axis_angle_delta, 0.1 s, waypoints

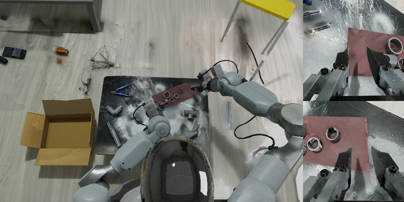R 634 -193 48, 35 39 -85, 50 -85 -19, 26. L 538 32 48, 68 8 -73, 40 -88 27, 25. Camera -8 55 1282, 41 -1 -91, 1 -100 2

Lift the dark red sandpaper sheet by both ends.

right position: 0.2 -0.1 0.0; rotation: -0.86 -0.15 0.48 0.2; gripper: 2.5
left position: 0.0 0.0 -0.2; rotation: 0.32 0.11 -0.94 0.9; gripper: 2.5
